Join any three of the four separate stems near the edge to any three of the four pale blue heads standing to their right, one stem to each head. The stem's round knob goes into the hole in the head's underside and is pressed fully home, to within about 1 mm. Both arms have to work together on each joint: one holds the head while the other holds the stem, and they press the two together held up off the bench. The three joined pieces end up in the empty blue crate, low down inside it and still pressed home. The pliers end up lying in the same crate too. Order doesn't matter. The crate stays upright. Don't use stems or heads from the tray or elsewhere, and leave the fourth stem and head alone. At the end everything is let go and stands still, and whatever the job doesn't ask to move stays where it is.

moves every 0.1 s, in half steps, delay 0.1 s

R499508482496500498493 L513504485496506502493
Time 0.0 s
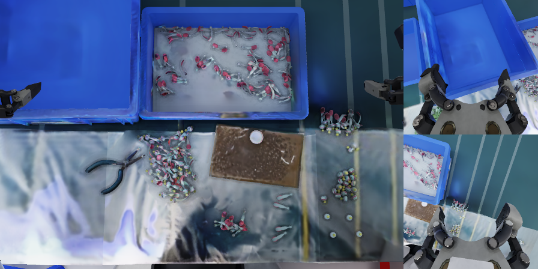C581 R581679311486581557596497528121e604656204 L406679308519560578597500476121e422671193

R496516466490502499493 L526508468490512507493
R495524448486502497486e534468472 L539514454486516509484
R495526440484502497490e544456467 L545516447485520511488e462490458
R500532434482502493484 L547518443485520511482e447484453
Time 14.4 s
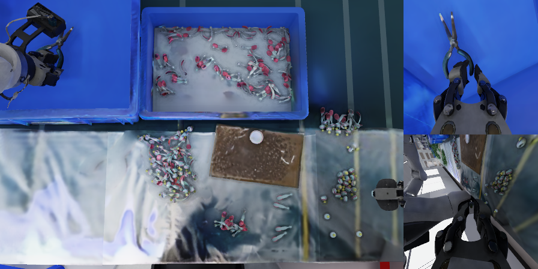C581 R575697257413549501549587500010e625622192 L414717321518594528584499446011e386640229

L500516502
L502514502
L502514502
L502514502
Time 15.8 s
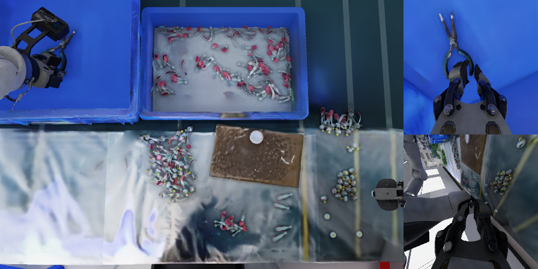C581 R575697257413549501549587500010e625622192 L414722322519594528584499446011e388642230

L500500500502500500513
L498502498500498502511
L496502498
hold
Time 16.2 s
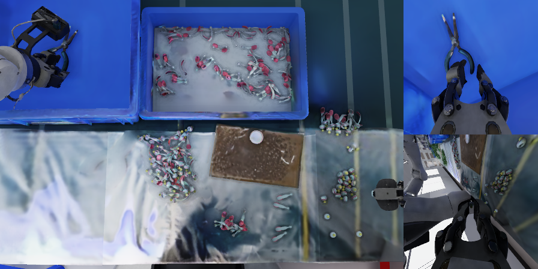C581 R575697257413549501549587500010e625622192 L414721322518594529584500446022e387642230

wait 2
L502466498500504500500
L506434496
L512398499502508500500
L514384497502510500500
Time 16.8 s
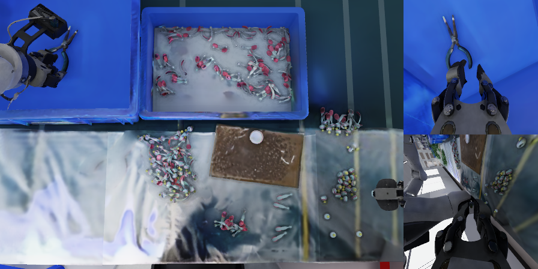C581 R575697257413549501549587500010e625622192 L415714320519595527583500444022e385639229

L514376499502510500500
L514376499502508500500
L526386495502512500500
L535396486502516502500
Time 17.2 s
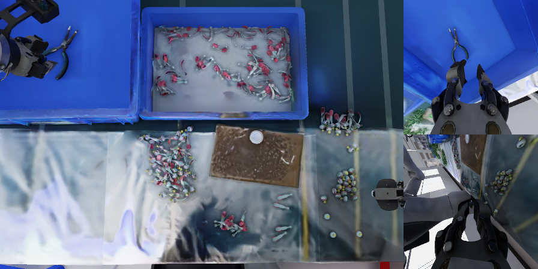C581 R575697257413549501549587500010e625622192 L418691318520595525579499438022e380633229

L547428477502520502500
L555452475502522500500e488468507
L560478467500524502500e488470507
L558490467502522504500
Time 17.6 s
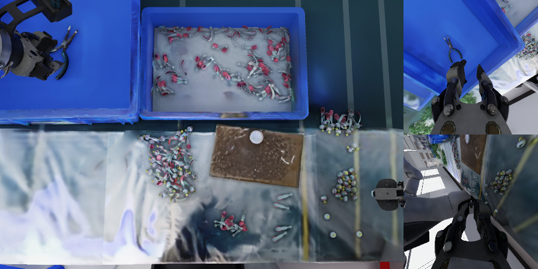C581 R575697257413549501549587500010e625622192 L427678313523595522569500428022e379628230

L564500464500524502500
L564504464500524500500
L566506462500524500500e503484514
L566506462500524500500e501480516
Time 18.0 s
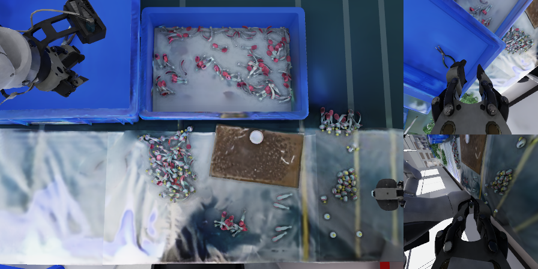C581 R575697257413549501549587500010e625622192 L439678306525595518556501417022e379627232

L562506462500522502500
L564506464500522502500
L566510462498522502500
L564512462498522502500e515488525
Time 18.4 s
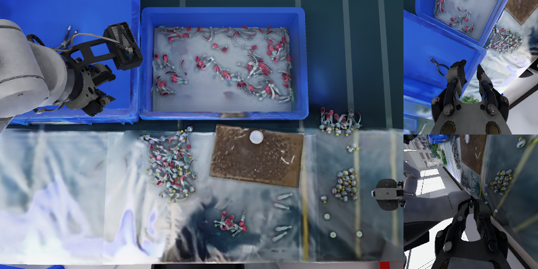C581 R575697257413549501549587500010e625622192 L452680299526595514543501410022e380626235

L564514462500520500500e513484525
L562514464500520502500
L562518464500518502500
L564520464500516500500
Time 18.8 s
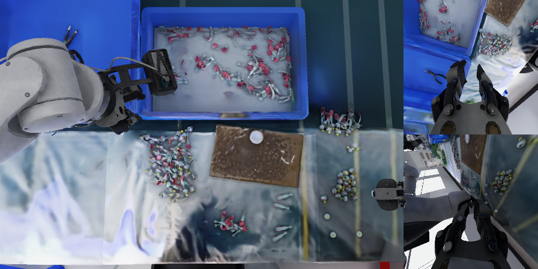C581 R575697257413549501549587500010e625622192 L464683292527596510530501405022e384625239

L562524462500516500500e523498525
L562526460498516500500e526494529
L560522463500516502500
L562520464500516500500
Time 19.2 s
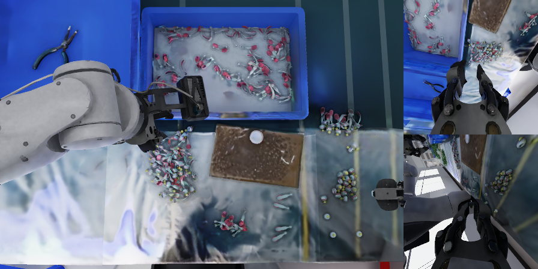C581 R575697257413549501549587500010e625622192 L475688284527596506520501402022e389626244

L564522462500516500500
L562524460500516500500e540502528
L562526460498516500495e542498530
L558522465500516502495
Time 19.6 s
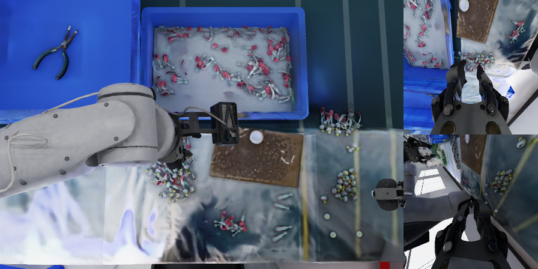C581 R575697257413549501549587500010e625622192 L487692277527596503509501400022e397629248

L560522465500516502500
L562522462500516500500
L560526463498516500500
L560526461498516502500e555500523
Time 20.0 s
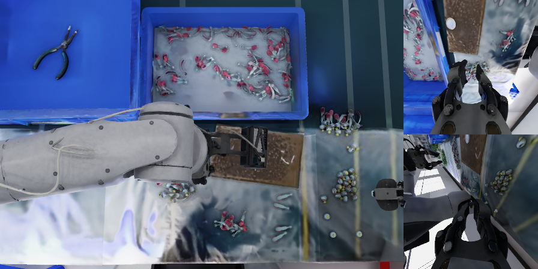C581 R575697257413549501549587500010e625622192 L499697270527596500498501400018e406631253

L560524461500514502500e557496523
L560522465500516502500
L560524465500516500500
L562524464500514500500
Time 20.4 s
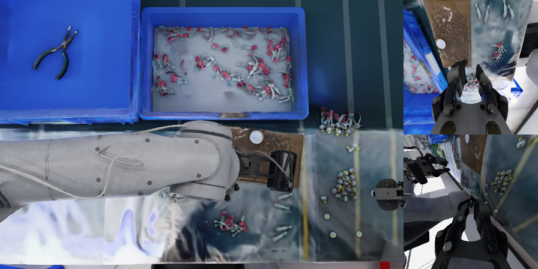C581 R575697257413549501549587500010e625622192 L511702263525597497487500401018e418632256

L560526461498514500500
L560528463500514500500
L537518478500508500500
L531518480498506500495e534498504
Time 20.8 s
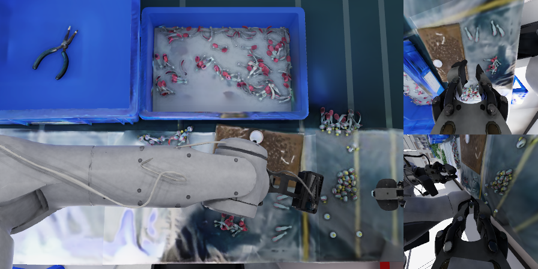C581 R575697257413549501549587500010e625622192 L522707256525597495478500402018e429635257

L533524484500504500495e538498502
L535524482500506500500
L521512489
L516512491
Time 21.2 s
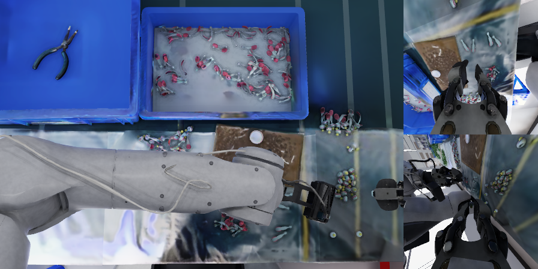C581 R575697257413549501549587500010e625622192 L527711254525597494475500403014e435635257

L516516493
L516518491
L514514493
L514510495
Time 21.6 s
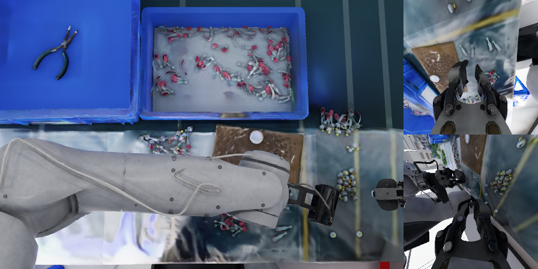C581 R575697257413549501549587500010e625622192 L530714252524597493474500403014e438636256

L512510495
L512510495
L512510493
L510508495
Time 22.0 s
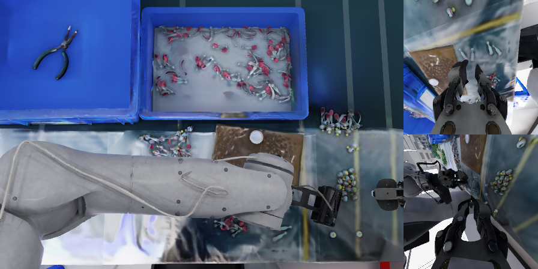C581 R575697257413549501549587500010e625622192 L532716252524597493475500403014e440637255

L506504498
hold
hold
hold
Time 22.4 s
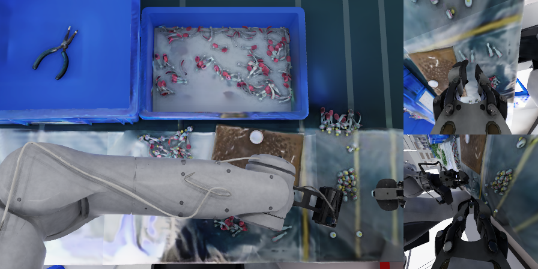C581 R575697257413549501549587500010e625622192 L532716251524597493475500403014e441638255

hold
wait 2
L504510496500502500500
L508522494
L504528494
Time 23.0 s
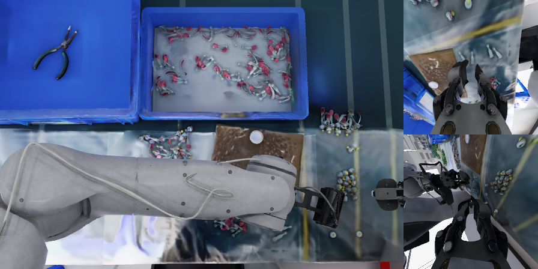C581 R575697257413549501549587500010e625622192 L533718251525597493474500403014e441638254

Re505482510 L502528496
Re505478512 L500522498
L500514498
L500508498
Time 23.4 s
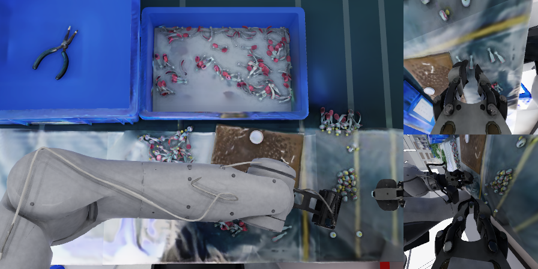C581 R575697256413549500549587500010e625620193 L534722250525597493474500403014e443640253

L500504498
L500502498500502500486
L500500500500502500486
L500500500500500500492
